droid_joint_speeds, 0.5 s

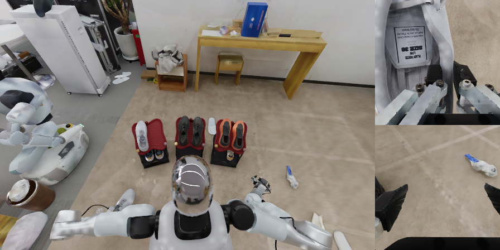R joints -119 23 37 114 77 29 53, 295 -596 329, 62 -63 -47, -71 -70 0, 93. L joints 45 -7 64 -68 -73 -26 32, 160 532 139, 32 -40 -86, -53 -83 19, 13. Camera -128 24 1557, 64 -4 -77, -7 -100 0

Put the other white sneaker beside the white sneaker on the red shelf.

[0.00, 0.00, 0.00, 0.00, 0.00, 0.00, 0.00, 0.00, 0.00, 0.00, 0.00, 0.00, 0.00, 0.00, 0.00, 1.00]
